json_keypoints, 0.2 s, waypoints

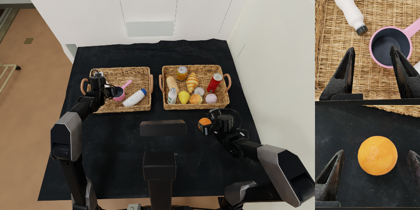R 330 -259 99, 70 13 -70, 19 -98 0, 84. L 539 265 134, 72 6 -69, 8 -100 0, 50. Camera 50 9 884, 45 -2 -89, -5 -100 -1
{"right": {"points": [245.6, -274.6, 183.5, 319.7, -207.7, 99.0, 339.4, -309.5, 99.4]}, "left": {"points": [452.5, 258.5, 216.5, 541.7, 230.5, 133.5, 536.3, 300.1, 133.6]}}

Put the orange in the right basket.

{"right": {"points": [240.4, -278.0, 182.9, 315.6, -210.8, 99.4, 334.7, -314.2, 99.5]}, "left": {"points": [452.6, 258.5, 216.4, 541.8, 230.4, 133.4, 536.4, 300.2, 133.5]}}
